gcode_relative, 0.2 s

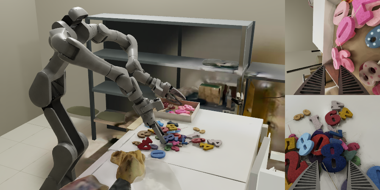R 597 -197 37, 47 20 -86, 37 -93 -2, 75. L 580 306 58, 86 14 -49, -49 -8 -87, 37. Camera 1018 -1670 832, -32 88 -34, 94 34 0

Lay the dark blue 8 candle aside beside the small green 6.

T1 G91 G1 X1.5 Y0.6 Z-3.8 A0.0 B0.0 C0.0 S75.4
T2 G91 G1 X-3.7 Y-0.6 Z1.1 A0.0 B0.0 C0.0 S38.1
